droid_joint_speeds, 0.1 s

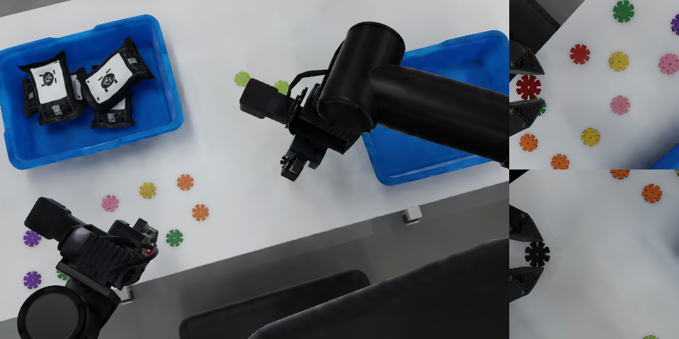R joints -42 -24 68 -82 -51 72 0, 354 -78 54, -1 15 -99, 77 -63 -11, 31. L joints 16 26 -11 -108 103 25 73, 270 216 72, 10 -6 -99, 71 -69 12, 31. Camera 149 49 1008, 21 -6 -97, -26 -97 0

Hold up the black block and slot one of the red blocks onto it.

[0.03, -0.33, -0.01, -0.26, -0.22, -0.44, 0.23, 0.85, 0.09, 0.06, -0.01, -0.25, -0.15, 0.08, -0.45, 0.85]
